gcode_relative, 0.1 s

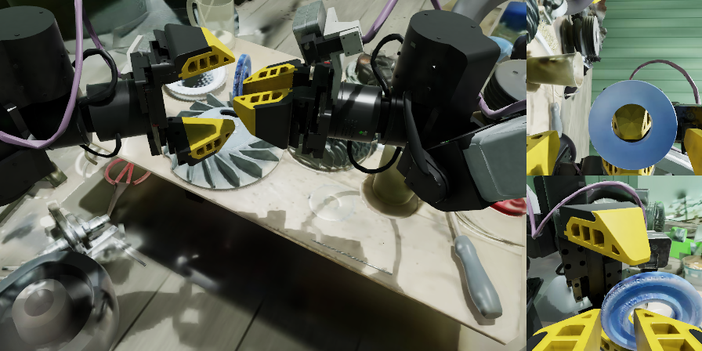R 253 -23 219, 16 99 -1, 99 -16 -1, 21. L 266 3 212, 33 -94 -3, 3 -2 100, 85. Camera -69 -40 475, 65 -1 -76, 2 -100 3

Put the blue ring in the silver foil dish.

T1 G91 G1 X0.0 Y0.0 Z0.0 A0.0 B0.0 C0.0 S15.7
T2 G91 G1 X0.0 Y-2.1 Z0.3 A-0.2 B-0.1 C-0.1 S85.0
